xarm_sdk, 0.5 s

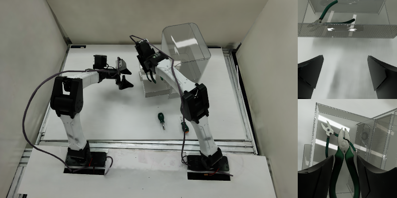R 490 -12 160, 71 5 -71, 35 -89 29, 44. L 444 110 96, 20 -93 -31, -98 -22 2, 87. Camera -130 -24 913, 47 2 -88, 3 -100 -1
right.set_servo_cartesian([490.1, -12.3, 159.9, 157.9, -40.4, 36.3])
right.set_gripper_position(429)
left.set_servo_cartesian([443.6, 109.5, 96.5, 175.9, -71.7, -73.5])
left.set_gripper_position(839)

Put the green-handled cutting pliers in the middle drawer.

right.set_servo_cartesian([486.7, -13.8, 106.1, 160.5, -41.6, 35.0])
right.set_gripper_position(321)
left.set_servo_cartesian([443.5, 109.5, 96.4, 175.9, -71.7, -73.5])
left.set_gripper_position(847)
